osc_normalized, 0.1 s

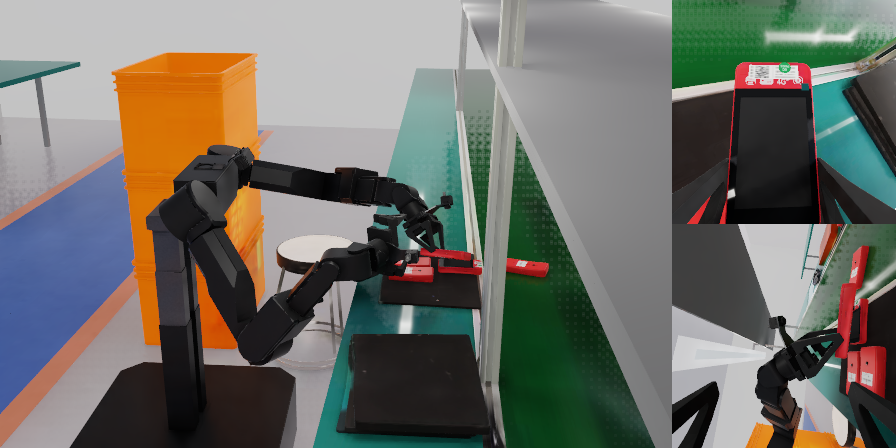R 634 -242 201, 61 79 8, 13 0 -99, 100. L 723 -99 115, 48 -58 -65, -45 -80 39, 61. Base. Camera 588 -1812 803, -7 94 -34, 100 7 0

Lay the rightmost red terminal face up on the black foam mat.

[0.000, 0.000, 0.000, 0.000, 0.000, 0.000, -0.99, 0.037, 0.009, -0.031, 0.056, -0.037, -0.018, 0.60, 0.000, 0.000, 0.000]
